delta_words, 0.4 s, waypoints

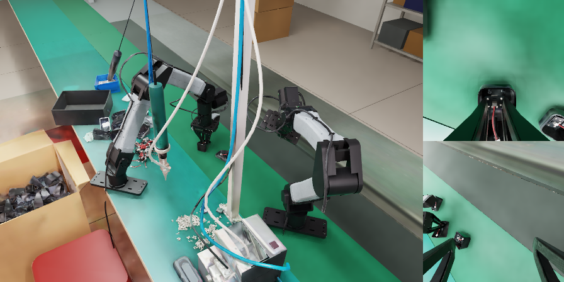R 237 699 971, -5 71 70, 89 36 -30, 90. L -23 858 1117, 1 100 0, 93 -1 -36, 19. Camera 882, 0 61 79, 100 0 0

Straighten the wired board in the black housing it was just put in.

R right 0 tipaway 0 open 1 L right 3 down 3 away 1 tipaway 0 close 2
